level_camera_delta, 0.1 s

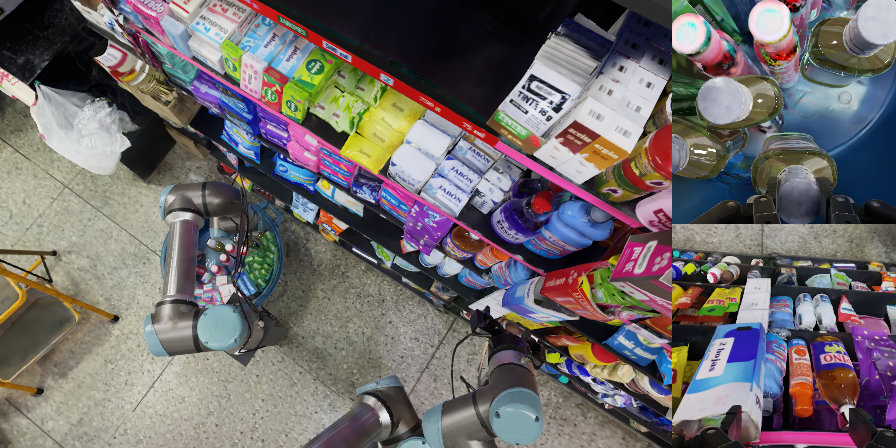R 360 968 33, 29 81 50, -87 0 50, 88. L -479 2009 529, 0 100 0, -97 0 24, 35. Camera 2189, 0 97 24, 100 0 0

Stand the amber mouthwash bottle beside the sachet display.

R479501509503498499500 L500484498500500500465
